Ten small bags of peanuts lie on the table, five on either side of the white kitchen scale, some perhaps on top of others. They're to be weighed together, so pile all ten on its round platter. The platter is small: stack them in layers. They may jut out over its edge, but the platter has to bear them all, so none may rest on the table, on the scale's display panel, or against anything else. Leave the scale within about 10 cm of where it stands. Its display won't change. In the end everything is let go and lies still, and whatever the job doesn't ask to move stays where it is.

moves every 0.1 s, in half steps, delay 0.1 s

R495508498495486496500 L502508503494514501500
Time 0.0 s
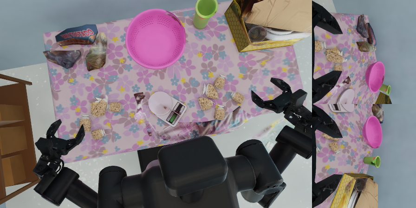C586 R621724289458557571584496553103e609707172 L405729247519560578598498478103e456708145

R489516497489474492500 L505514509486526503500
R486530496482458485500 L503524514478542510500
R481536495478446478500e610444537 L508530518474556515500
R481540495478442473500e611436548 L506534519471562518500e360432521
R481544490478438473500 L505534520472562520500e365424532
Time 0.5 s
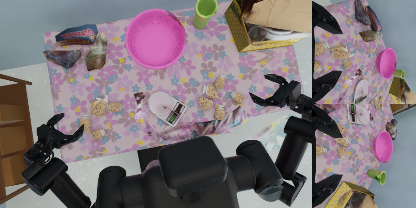C586 R618730288447571546561494579103e625699179 L407734250537572558585499447103e437701147

R481544490482438471500 L504536516474562524500
R480542493487440468500 L505536518476564527500
R480542493490440466500 L504534519480564530500
R480542493493438467500e559428572 L503532521484562529500
R480540493496438468500e551424575 L503532521487562530500e427418571
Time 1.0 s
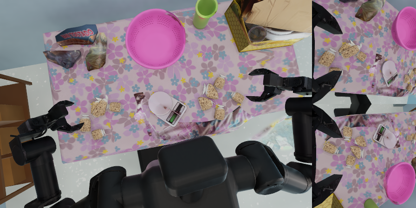C586 R612740287455589508507495600103e644685196 L409743254540590518542500409103e410684160

R482544489497440465500 L501530522491562533500e434410574
R481544490504440466500 L499530519494562535500
R479540491506438467500 L499532519498562533500
R477536492508440470500 L499528519501560531500
R478534494512442473500 L495524519504558532500
